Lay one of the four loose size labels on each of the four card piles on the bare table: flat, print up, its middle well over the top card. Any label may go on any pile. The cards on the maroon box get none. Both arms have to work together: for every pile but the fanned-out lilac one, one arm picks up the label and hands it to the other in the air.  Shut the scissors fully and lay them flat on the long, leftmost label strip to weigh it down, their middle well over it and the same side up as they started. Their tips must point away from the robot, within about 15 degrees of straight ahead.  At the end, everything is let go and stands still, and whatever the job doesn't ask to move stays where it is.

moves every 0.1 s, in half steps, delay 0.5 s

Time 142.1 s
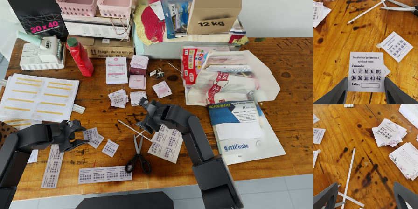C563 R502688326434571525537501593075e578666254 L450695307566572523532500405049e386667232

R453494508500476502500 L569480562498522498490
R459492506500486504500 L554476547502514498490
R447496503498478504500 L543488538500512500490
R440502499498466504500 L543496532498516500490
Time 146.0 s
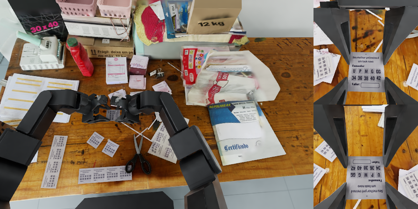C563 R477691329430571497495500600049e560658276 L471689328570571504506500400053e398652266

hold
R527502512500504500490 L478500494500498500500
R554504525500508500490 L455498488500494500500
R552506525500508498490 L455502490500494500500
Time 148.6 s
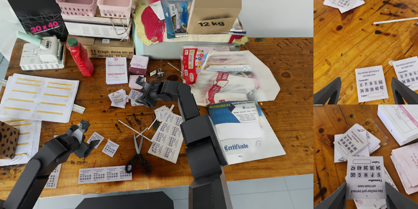C563 R499697356432571520529501596049e564650281 L455698307540572556581501441068e395676215

L492524495
L492526495
L490530495
L490530495
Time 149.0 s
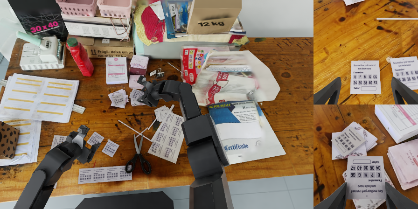C563 R500697357432571520530501595049e565650281 L456698305537571560585500447068e399678209

L492524495
L492518497
L492516499
L492516499
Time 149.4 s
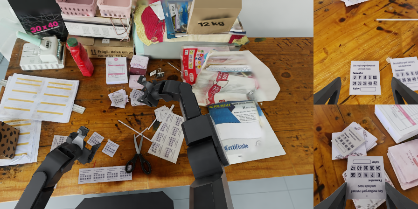C563 R500697357432571520530501595049e565650281 L456700305538570561585500448068e399678208

L492516499
L494512499
L496506500
hold
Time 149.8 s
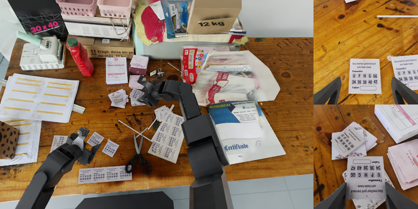C563 R500697357432571520530501595049e565650281 L456701304538570561585499448068e399678208

hold
hold
hold
hold
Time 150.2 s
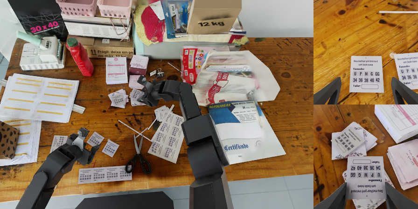C563 R500697357432571520530501595049e565650281 L454703304536571560586500448068e399678207

hold
L502506500
L504514502
L504518500
L504518498
L504514496
L504512496
L504510496498500500495
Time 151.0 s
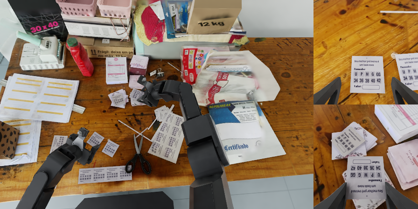C563 R500697357432571520530501595049e565650281 L455703305536571561586500449068e399679207

L502514496498500500495
L502514496498500500474
L500516496496500502477
L500514496496502502488
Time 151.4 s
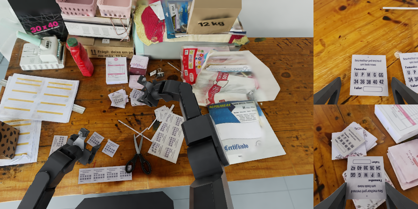C563 R500697357432571520530501595049e565650281 L454705305536570561586500449068e400679207

L500512496496502502493
L498508496496500502493
L498504496496500502493
L500480498
